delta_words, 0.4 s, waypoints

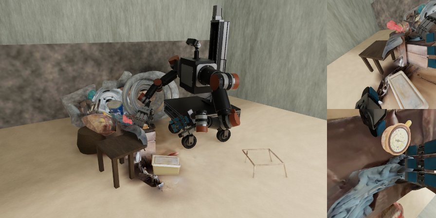R -182 829 1835, -27 96 -4, 61 20 77, 67, tips -99 -55 142, -118 -138 144, -90 -153 141, -63 -171 138. L 96 667 1373, -87 37 -32, -35 0 94, 144, tips -104 36 147, -157 205 127, -127 221 126, -95 235 127. Camera 1035, 0 34 94, 100 0 0

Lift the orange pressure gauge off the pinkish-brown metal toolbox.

R right 7 up 2 near 2 tipnear 1 cw 27 tipright 1 open 5i500500500 Lt500500500i500500500
